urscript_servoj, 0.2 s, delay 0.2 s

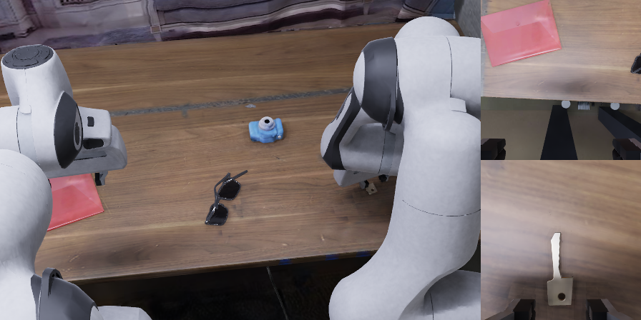R joints -6 23 -5 -143 6 165 14, 451 -353 37, 0 -1 -100, 24 -97 1, 36. L joints 1 -38 1 -160 0 120 45, 323 259 297, -2 -1 -100, 4 -100 1, 78. Camera -350 52 1148, 63 -8 -78, -13 -99 0
servoj([-0.1081, 0.4036, -0.0948, -2.4879, 0.1126, 2.8874, 0.2422]) # right
rq_move(138) # right
servoj([0.0150, -0.6655, 0.0187, -2.7852, 0.0007, 2.0987, 0.7807]) # left
rq_move(0) # left

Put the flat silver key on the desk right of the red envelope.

servoj([-0.1250, 0.4188, -0.0799, -2.4810, 0.1320, 2.8970, 0.2160]) # right
rq_move(133) # right
